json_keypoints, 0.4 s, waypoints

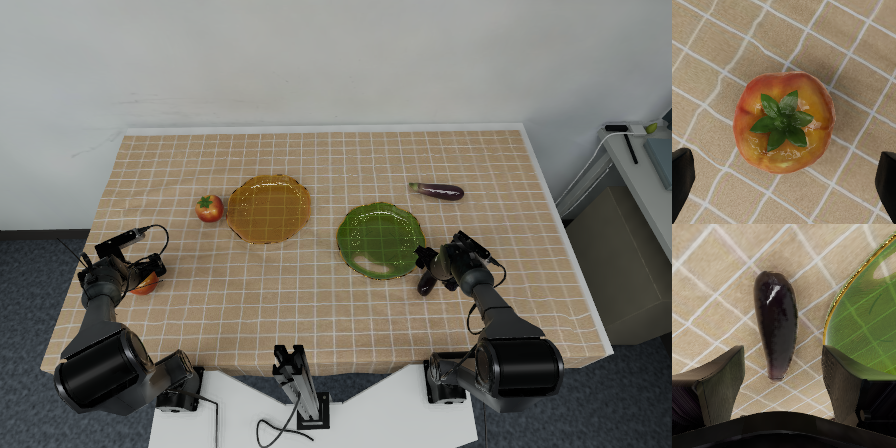R 239 -304 85, 30 -5 -95, 62 77 16, 58. L 232 429 96, 37 21 -91, 49 -87 0, 102. Camera -157 -43 954, 53 -2 -85, -3 -100 0
{"right": {"points": [202.6, -298.7, 199.4, 214.0, -334.5, 78.9, 263.0, -274.4, 91.2]}, "left": {"points": [187.5, 404.1, 204.8, 261.6, 376.2, 96.0, 201.8, 482.1, 96.2]}}

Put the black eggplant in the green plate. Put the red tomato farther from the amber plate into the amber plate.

{"right": {"points": [218.9, -303.2, 136.5, 230.5, -339.9, 16.3, 278.6, -280.1, 27.8]}, "left": {"points": [213.2, 422.1, 143.0, 287.4, 394.0, 34.3, 227.2, 499.7, 33.9]}}
